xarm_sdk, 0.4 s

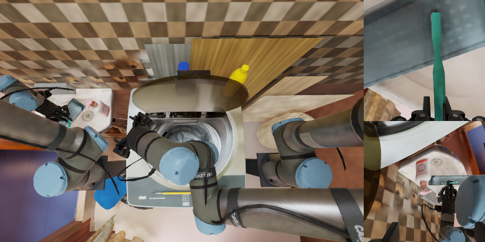R 170 211 252, 38 67 -64, -86 51 2, 88. L 289 667 -69, -26 -18 -95, 58 -82 0, 16. Camera 72 9 761, 24 -1 -97, -2 -100 1
right.set_servo_cartesian([169.7, 211.4, 251.8, 178.0, 50.4, -122.0])
right.set_gripper_position(850)
left.set_servo_cartesian([288.8, 667.1, -69.0, 179.9, 18.3, 35.3])
left.set_gripper_position(157)

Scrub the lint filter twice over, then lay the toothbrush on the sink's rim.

left.set_servo_cartesian([309.8, 654.9, -69.7, 179.7, 19.1, 33.4])
left.set_gripper_position(4)
